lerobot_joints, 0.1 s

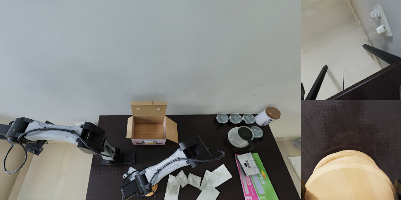R joints 115 105 73 -56 2 53, -135 77 66, 2 4 -100, 88 -47 0, 91. L joints 84 92 99 -84 11 19, 65 543 254, 21 20 -96, 89 -45 10, 98. Camera -162 47 1001, 50 -2 -86, -3 -100 1
{"right_j1.pos": 114.5, "right_j2.pos": 105.0, "right_j3.pos": 72.8, "right_j4.pos": -56.0, "right_j5.pos": 1.9, "right_j6.pos": 52.6, "right_grip.pos": 93, "left_j1.pos": 83.7, "left_j2.pos": 91.8, "left_j3.pos": 99.0, "left_j4.pos": -84.3, "left_j5.pos": 10.9, "left_j6.pos": 19.1, "left_grip.pos": 100}

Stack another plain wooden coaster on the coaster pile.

{"right_j1.pos": 114.6, "right_j2.pos": 105.9, "right_j3.pos": 73.5, "right_j4.pos": -58.1, "right_j5.pos": -0.2, "right_j6.pos": 50.0, "right_grip.pos": 87, "left_j1.pos": 83.7, "left_j2.pos": 91.8, "left_j3.pos": 99.0, "left_j4.pos": -84.3, "left_j5.pos": 10.9, "left_j6.pos": 19.1, "left_grip.pos": 100}
